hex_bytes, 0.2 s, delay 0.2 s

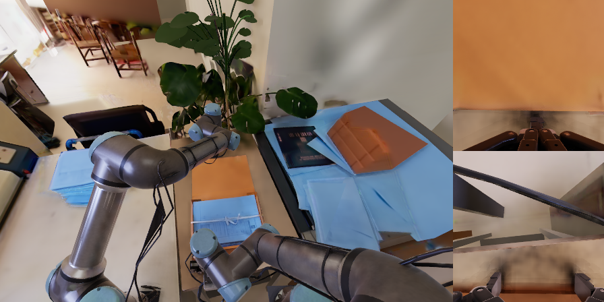R -74 894 193, 0 100 0, -99 0 -12, 88. L -75 882 771, 0 100 -1, -99 0 -12, 0. Camera 898, -2 74 67, 100 2 0

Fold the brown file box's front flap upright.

7728007A4800800800000800800800800800800FFF
